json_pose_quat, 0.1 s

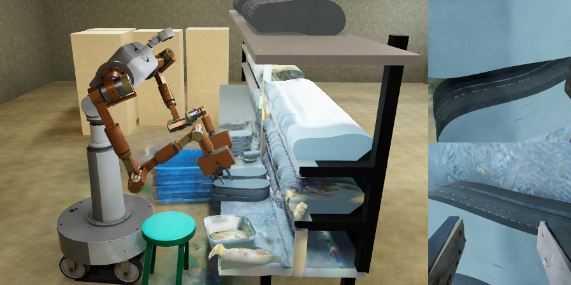R 464 -247 126, 45 9 -89, -89 -1 -46, 34. L 432 -62 137, 38 -10 -92, 92 3 38, 66. Camera 575 -1838 892, -10 93 -34, 99 11 0
{"right": {"position": [0.464, -0.247, 0.126], "rotation": [0.194, -0.699, 0.675, -0.137], "gripper": 0.034}, "left": {"position": [0.432, -0.062, 0.137], "rotation": [0.176, 0.690, 0.695, 0.100], "gripper": 0.066}}

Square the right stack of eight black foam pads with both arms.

{"right": {"position": [0.435, -0.252, 0.127], "rotation": [0.215, -0.709, 0.655, -0.150], "gripper": 0.052}, "left": {"position": [0.412, -0.026, 0.144], "rotation": [0.190, 0.710, 0.669, 0.113]}}
